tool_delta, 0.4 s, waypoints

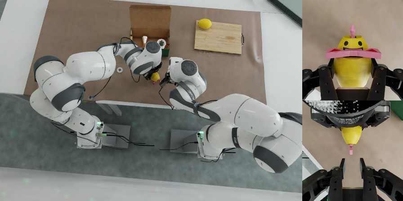R 91 1038 406, -22 95 21, 72 1 70, 32. L 20 1121 474, 1 100 1, 71 -1 70, 59. Camera 1182, 1 97 26, 100 -1 0

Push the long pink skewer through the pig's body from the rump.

R500499500500500500499 L499503503500500500460
